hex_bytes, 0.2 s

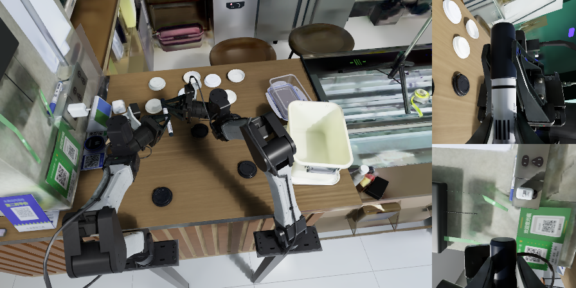R -186 660 595, -99 -14 8, -13 99 11, 18. L -180 666 542, 56 20 80, 37 -93 -3, 16. Camera 902, -2 83 55, 100 3 0

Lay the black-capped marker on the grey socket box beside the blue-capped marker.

800800800800800800F46800800800800800800F55
